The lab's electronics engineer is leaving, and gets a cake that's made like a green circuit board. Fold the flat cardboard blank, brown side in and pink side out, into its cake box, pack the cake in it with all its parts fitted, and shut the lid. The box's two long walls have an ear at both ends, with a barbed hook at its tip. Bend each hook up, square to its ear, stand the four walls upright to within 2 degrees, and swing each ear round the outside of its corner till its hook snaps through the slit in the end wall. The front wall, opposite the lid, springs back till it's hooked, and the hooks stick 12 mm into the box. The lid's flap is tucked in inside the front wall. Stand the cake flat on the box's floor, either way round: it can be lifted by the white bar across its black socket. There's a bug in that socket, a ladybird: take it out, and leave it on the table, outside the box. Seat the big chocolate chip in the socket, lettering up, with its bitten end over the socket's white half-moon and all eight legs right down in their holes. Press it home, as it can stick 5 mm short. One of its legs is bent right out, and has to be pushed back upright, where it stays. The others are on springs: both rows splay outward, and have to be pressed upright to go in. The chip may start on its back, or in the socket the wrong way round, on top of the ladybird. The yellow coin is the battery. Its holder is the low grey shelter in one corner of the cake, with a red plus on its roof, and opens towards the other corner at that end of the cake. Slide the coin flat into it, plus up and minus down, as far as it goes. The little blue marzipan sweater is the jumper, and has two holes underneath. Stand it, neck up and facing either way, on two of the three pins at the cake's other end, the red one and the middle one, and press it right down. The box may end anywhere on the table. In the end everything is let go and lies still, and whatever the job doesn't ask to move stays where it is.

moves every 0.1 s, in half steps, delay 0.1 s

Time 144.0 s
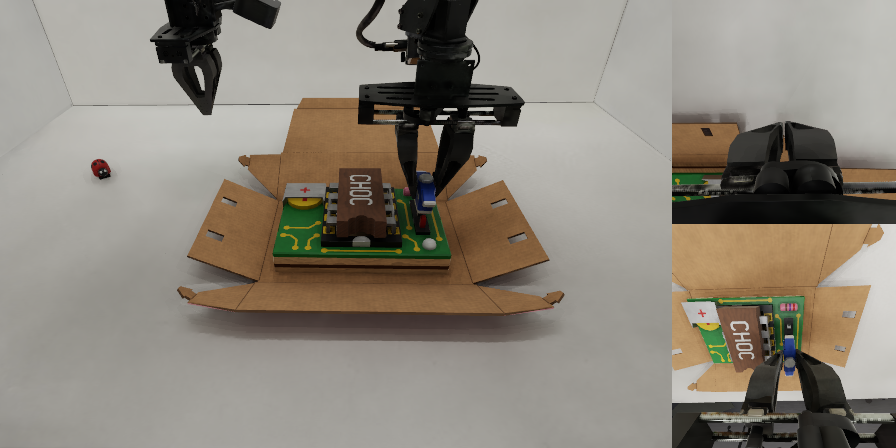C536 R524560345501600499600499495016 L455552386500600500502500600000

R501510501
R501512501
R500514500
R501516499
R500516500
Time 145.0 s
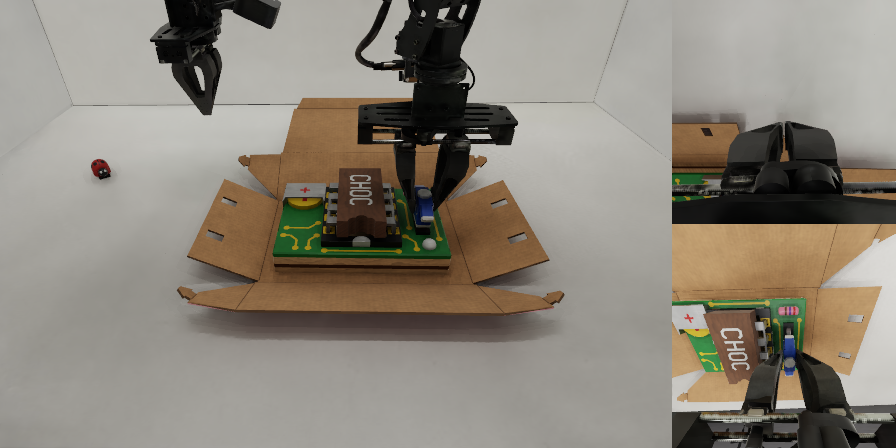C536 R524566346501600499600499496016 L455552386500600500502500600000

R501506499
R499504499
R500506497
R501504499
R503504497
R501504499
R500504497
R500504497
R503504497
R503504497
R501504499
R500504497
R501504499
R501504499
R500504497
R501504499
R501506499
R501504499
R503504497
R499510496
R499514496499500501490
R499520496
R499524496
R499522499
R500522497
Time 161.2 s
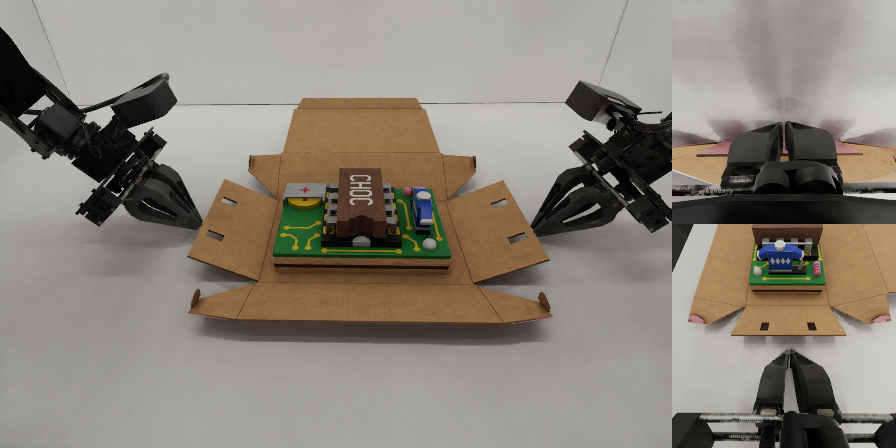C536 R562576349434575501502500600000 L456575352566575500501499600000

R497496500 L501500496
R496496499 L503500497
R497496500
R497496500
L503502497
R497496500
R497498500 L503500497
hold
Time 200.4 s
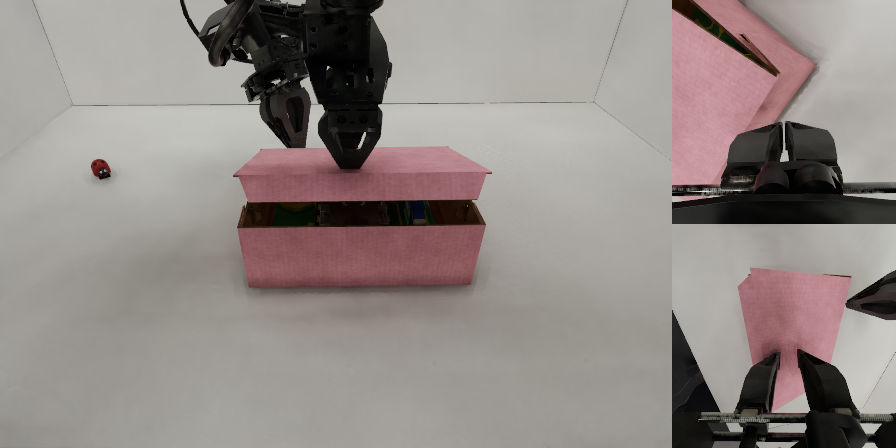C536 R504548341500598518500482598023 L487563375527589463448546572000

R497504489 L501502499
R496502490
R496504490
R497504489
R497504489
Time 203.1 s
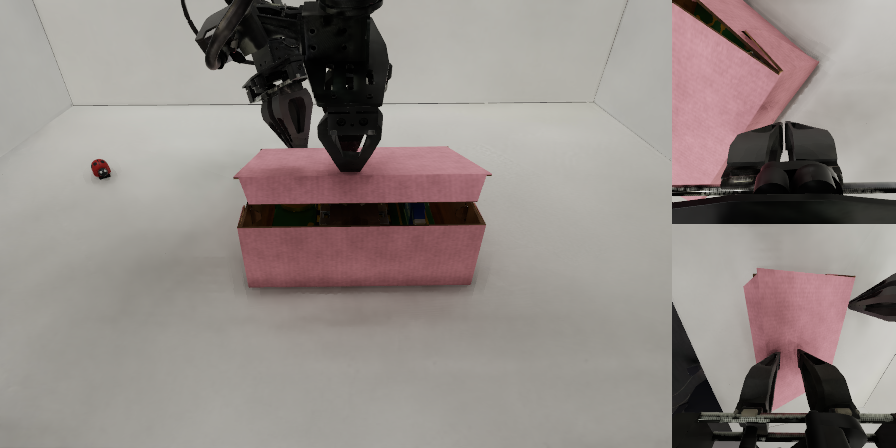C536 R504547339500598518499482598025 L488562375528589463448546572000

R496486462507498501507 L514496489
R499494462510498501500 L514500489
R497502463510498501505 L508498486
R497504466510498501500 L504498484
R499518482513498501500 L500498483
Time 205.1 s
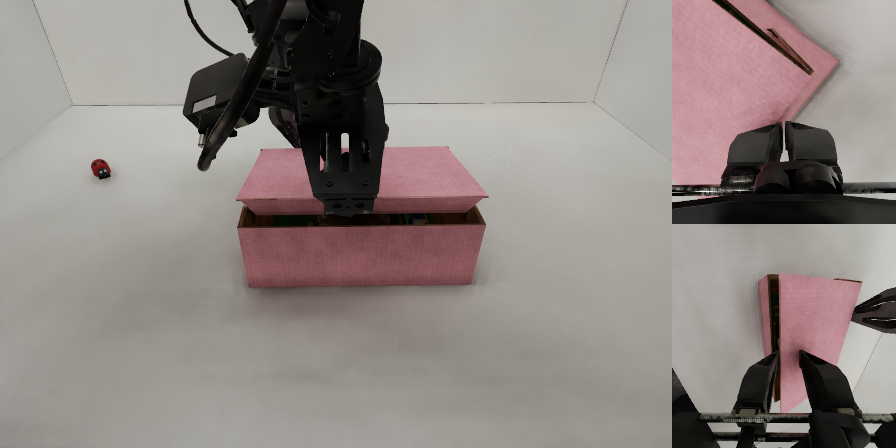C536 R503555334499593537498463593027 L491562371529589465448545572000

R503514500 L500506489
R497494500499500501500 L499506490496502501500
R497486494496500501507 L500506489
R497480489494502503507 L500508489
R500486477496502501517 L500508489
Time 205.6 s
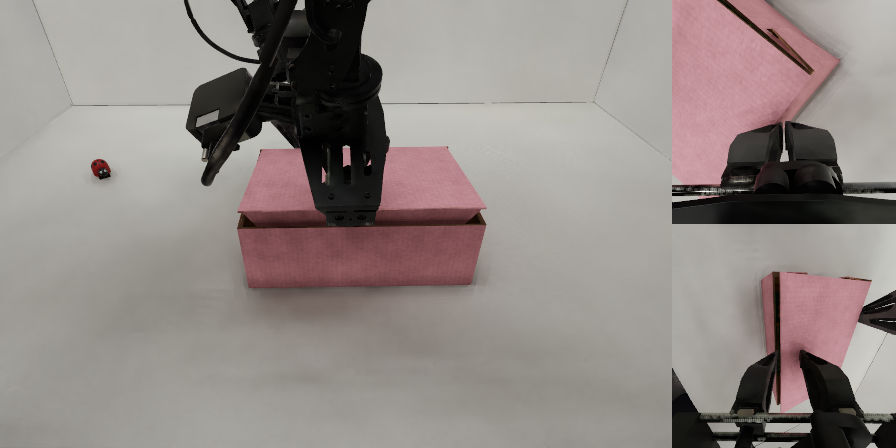C536 R503556332500594535498465594032 L491562371529589465448545572000

R506496469499502501513 L500508492
R503516475500500500510 L499508490
R503532483499498499500 L500508492
R503538494 L500508492
R506540500 L500508492
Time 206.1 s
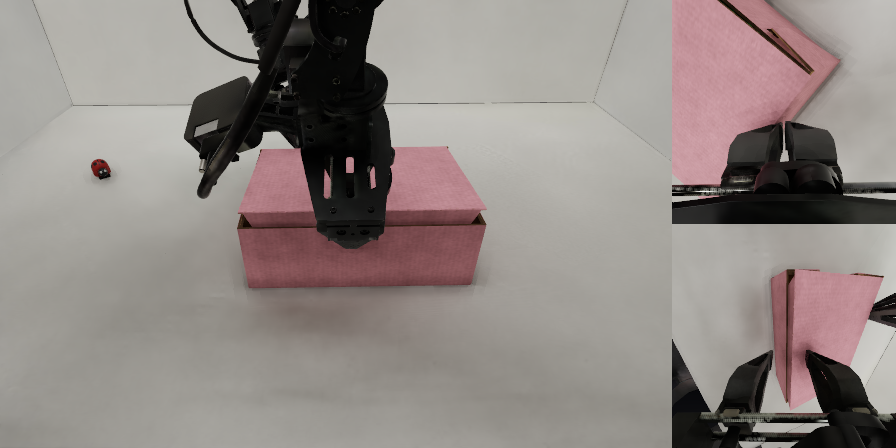C536 R504559329500594534499466594047 L491562371529589465448545572000

R501528510500500500492 L500508492
R499516518500500500492 L500508492
R497512523500500500485 L499508490
R499514521500502500489 L497510492
R501516518499502499490 L499508493
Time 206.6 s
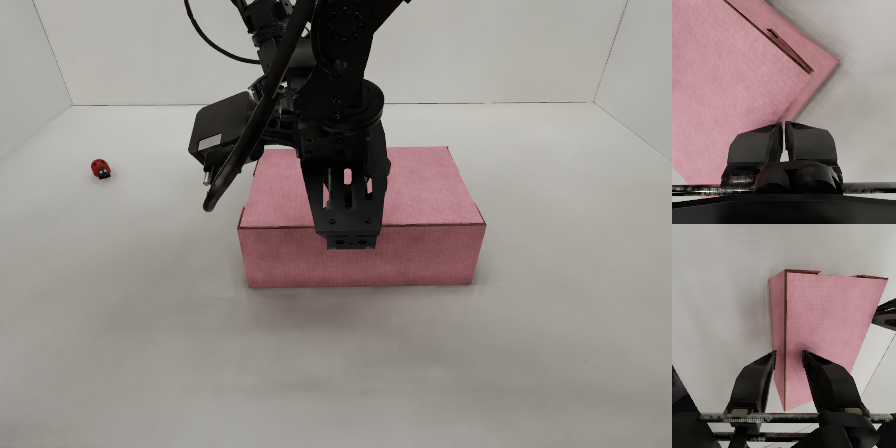C536 R503560331499594535498465594032 L491562371528589464448545572000

R503516514499500499495 L500508492
R503516511 L500508492
R504514510 L499506493
R504494504496502499509 L497510506
R499476499496500501509 L494510517496500501500
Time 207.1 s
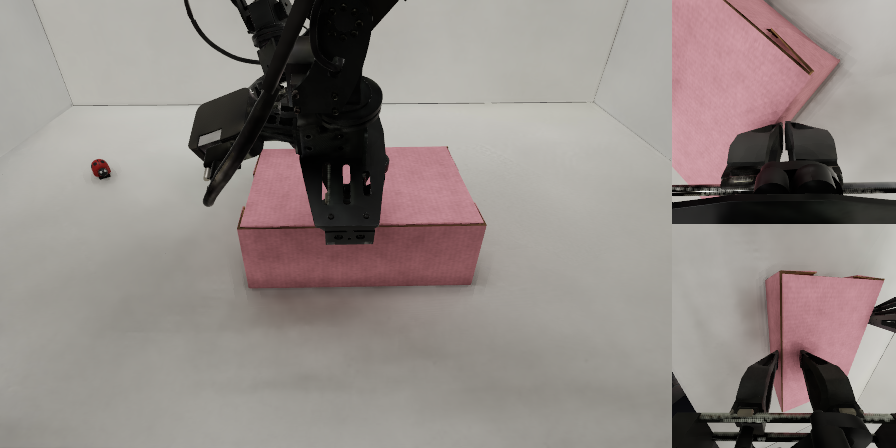C536 R503560332499594534497466594031 L490562371528589464448546572000

R497466494496502501507 L492508523
R492466500 L493500524500498503500
R492466500499500504513 L492498525
R493468499500500503512 L493496527
R492466500500500503507 L493496527
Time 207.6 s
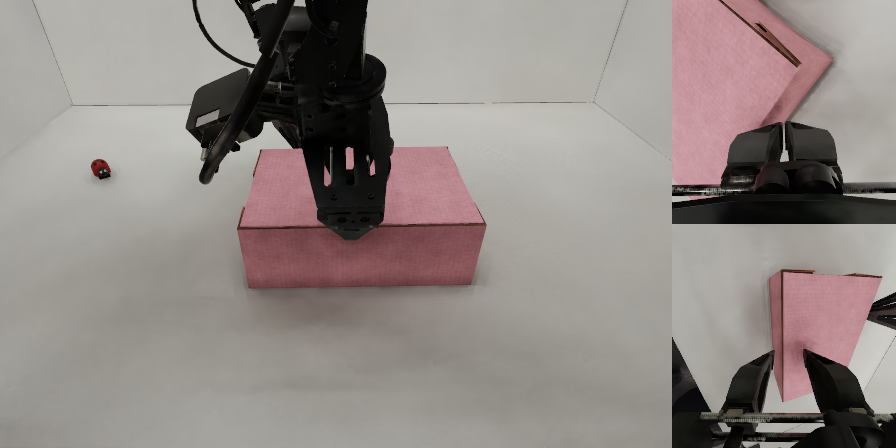C536 R504555330501595531498469595048 L491564373526588461448547572000

R494470500 L492494525
R490472499 L490496524
R492474500 L490496521
R490480501 L492496517
R493490501 L494494511503498497500
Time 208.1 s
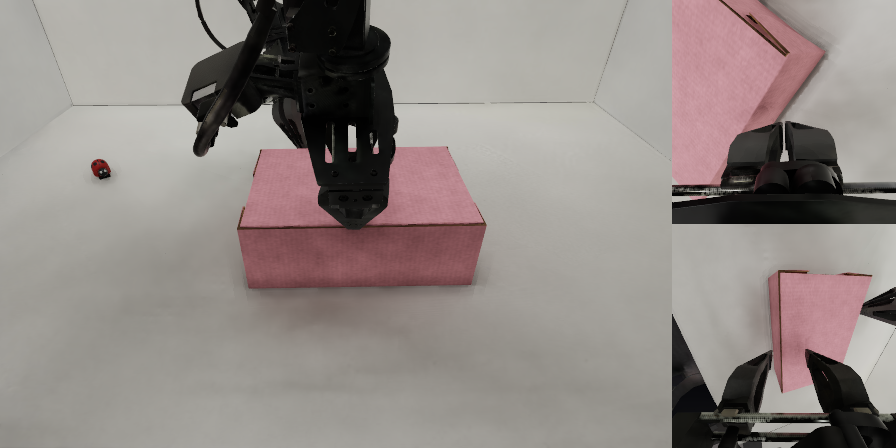C536 R504552330501595531499469595049 L490563375526588461448547572000

R493494504500500503500 L500492506
R496496504 L501490507
R496496504 L499490507
R494494506 L500492506
R494494506 L499490507
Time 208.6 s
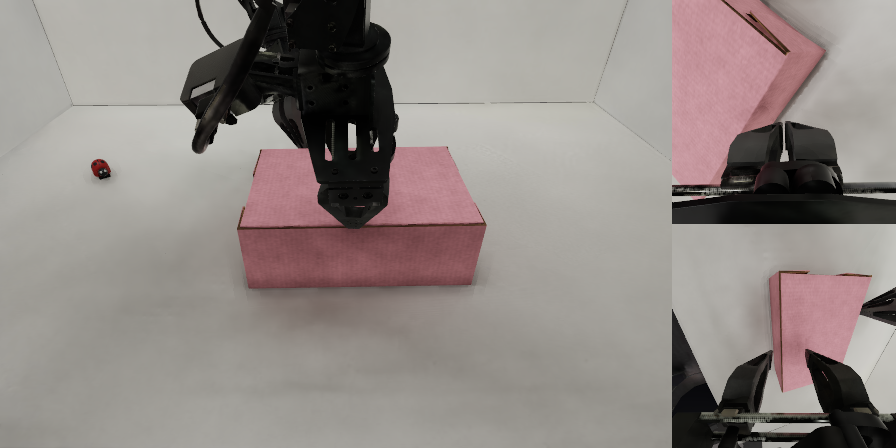C536 R504552329501595530499470595049 L491563376527588462448547571000

R494494506 L499492507
R496496507 L500492506
R496496507 L499492507
R494494506 L497492506
R494494506 L497492506
R496494507 L499492504
R494496506 L499492504
R494494506 L499492504
R494494506 L499494504
R496494507 L497492506
R494494506 L499494504
R494494506 L497496503
R494494506 L497494503
R494496506 L497496503
R494496506 L497496503
R494494506 L497496503
R494494506 L497496503
R496494504 L497496503
R497496506 L497498503
R494496506 L497498503
R497496506 L497496503
R494472508 L493474510503498500500
R490446513503500506500 L489450514504496499500
R518426521496500513500 L484412513
R545418528490500518500 L482388507
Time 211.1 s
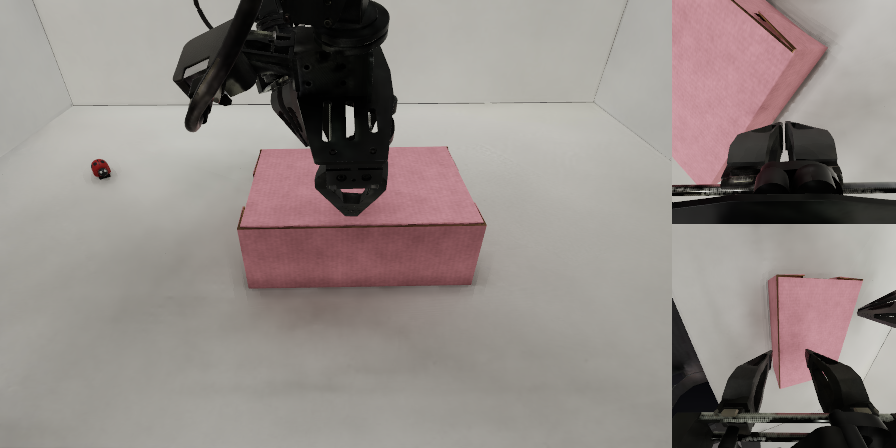C536 R504545330498595530497470595049 L490556376528589463447546571000

R588432551477500531510 L446400489513486513520
R616452559466498542510 L412424472521472527520
R626464569462504549512 L378448460528462534536
R622470568460506551507 L361460455531458537524
R588476545467504541507 L360466456531458537532
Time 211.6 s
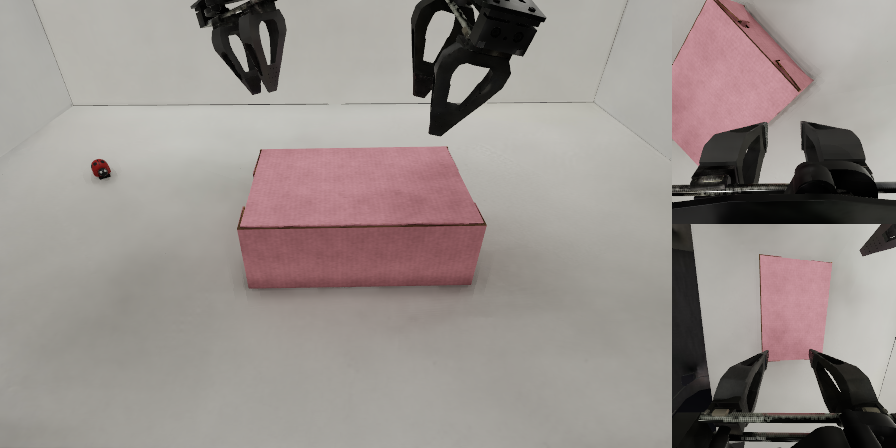C536 R528534343471595508497490599063 L472538370518597482427525564039

R562480534476504533500 L367470457530460538521
R523486514487502518500 L397482467521470530519
R504490504493502510500 L424490475514480523509
R493494499 L462498487507492513505
R493496501 L490504493501500507500
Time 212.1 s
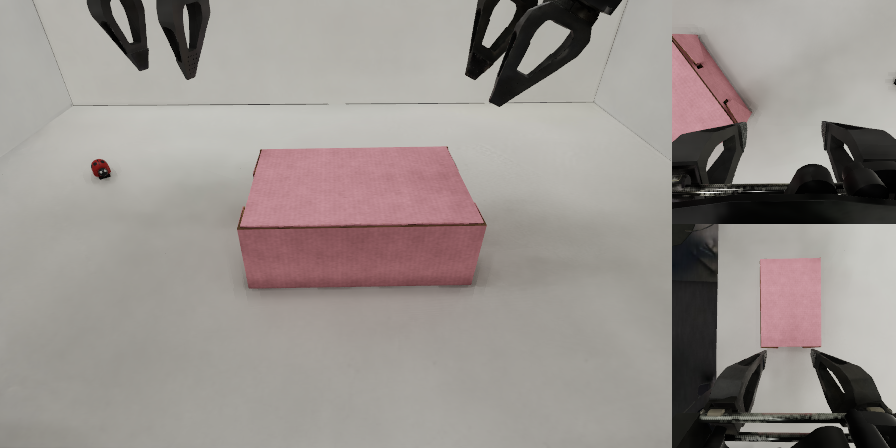C536 R536531347459591499499500600066 L452531363501600501413500548066

R496498504 L499508499
R496498501 L500510500
R496498501 L500512500
R496498501 L500510500
R496498501 L500510500
R496498501 L499510499
R496498504 L500510500
R497500503 L499510499
L500510500
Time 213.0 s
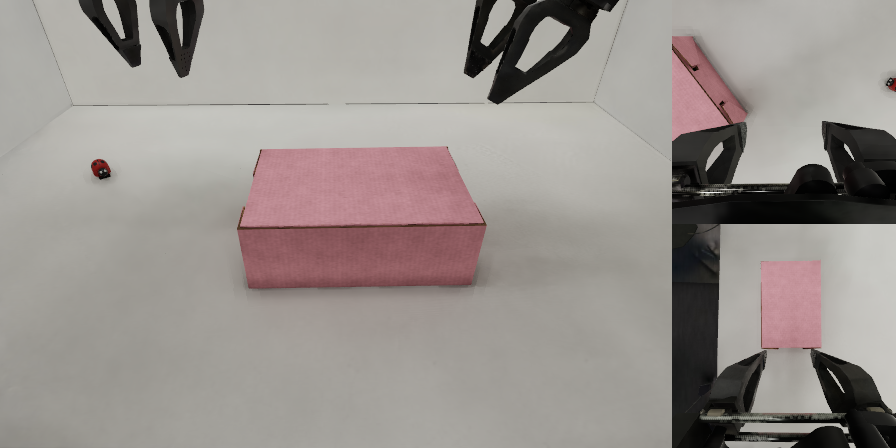C536 R535530347458591499499500600066 L452531363501600502413500549066

L499512499
L499512499
L500510500
L500512500
L499510499
L499510499
L499510499
L500510500
L497510500
L500510500
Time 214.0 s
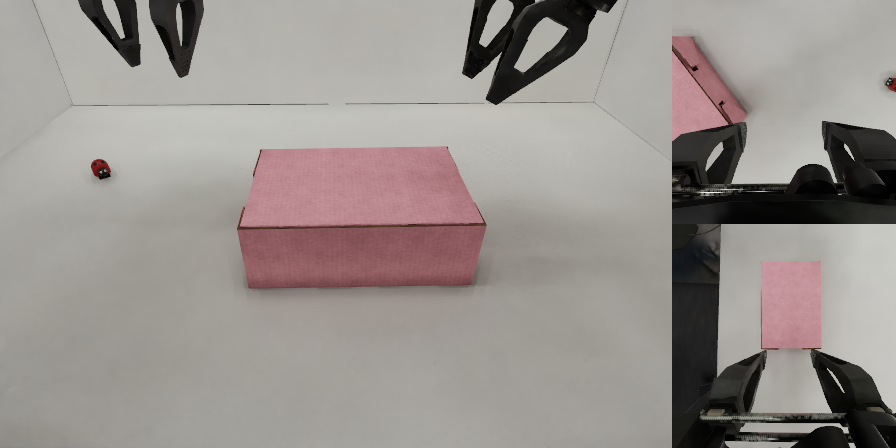C536 R535531347458591499499501600066 L452531363500600502413500549066

L500510500
L500510500
L501510499
L500512500
L501510499
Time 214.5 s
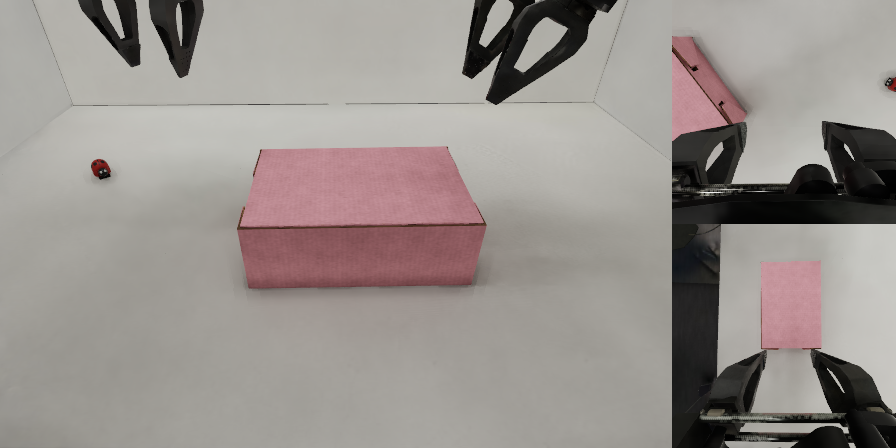C536 R535531347458591499499501600066 L452531363500600502413499549066

L501512499
L501510499
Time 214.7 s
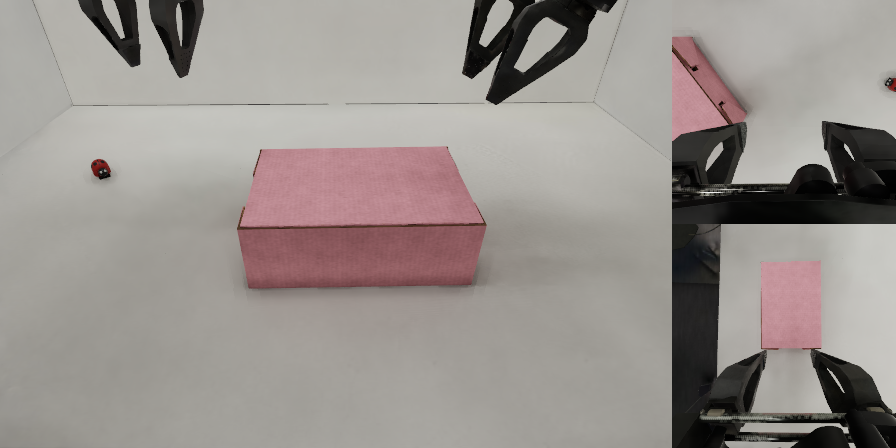C536 R535531347458591499499501600066 L452531363500600502413499549066

done
